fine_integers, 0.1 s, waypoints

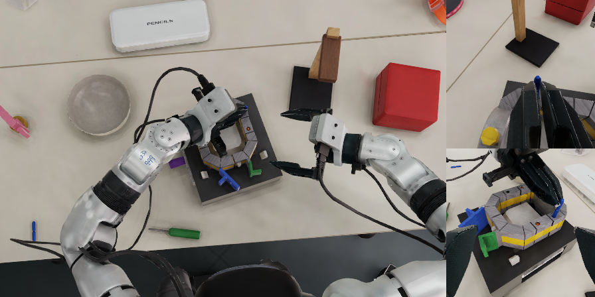R 290 -102 152, 33 89 -32, 93 -36 -1, 82. L 358 -42 127, 36 -81 -46, -92 -40 -1, 5. Camera 93 22 938, 24 -3 -97, -12 -99 0
28994,-10232,15165,-17491,-11971,-12480,8228,35751,-4188,12675,19080,-12624,11713,454

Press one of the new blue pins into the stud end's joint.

29045,-10311,15101,-17451,-11962,-12478,8260,35642,-3985,11664,19379,-12590,11462,0
